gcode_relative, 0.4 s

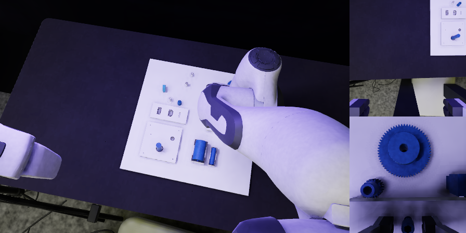R 641 -166 36, 0 1 -100, 1 -100 -1, 30. L 326 253 314, -1 -1 -100, 1 -100 1, 78. Camera 305 -50 807, 33 7 -94, 22 -98 0

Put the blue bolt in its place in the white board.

T1 G91 G1 X-1.1 Y0.4 Z4.5 A-0.2 B-0.2 C-0.1 S0.0
T2 G91 G1 X0.0 Y0.0 Z0.0 A0.0 B0.0 C0.0 S78.0
